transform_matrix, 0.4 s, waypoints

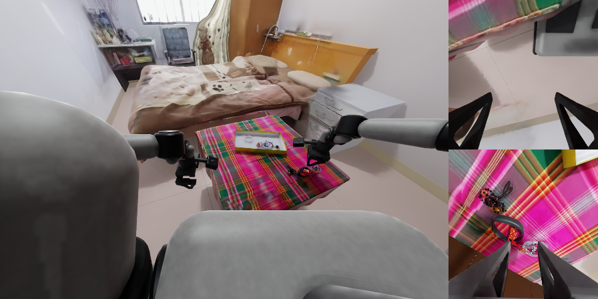R 431 -358 63, 1 0 -100, 91 -42 1, 40. L 334 181 80, -4 -1 -100, -100 -1 4, 89. Base. Camera 68 57 535, 68 -1 -73, 0 -100 1
right matrix: 0.423 0.906 0.015 0.431 0.906 -0.423 0.001 -0.358 0.007 0.013 -1.000 0.063; gripper: 0.040
left matrix: 0.012 -0.999 -0.039 0.334 -1.000 -0.012 -0.008 0.181 0.007 0.039 -0.999 0.080; gripper: 0.089
base: 0.000 0.000 0.000

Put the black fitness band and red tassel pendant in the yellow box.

right matrix: 0.420 0.907 0.002 0.426 0.907 -0.420 0.005 -0.358 0.006 0.000 -1.000 0.064; gripper: 0.041
left matrix: 0.013 -0.999 -0.039 0.334 -1.000 -0.012 -0.007 0.181 0.007 0.039 -0.999 0.081
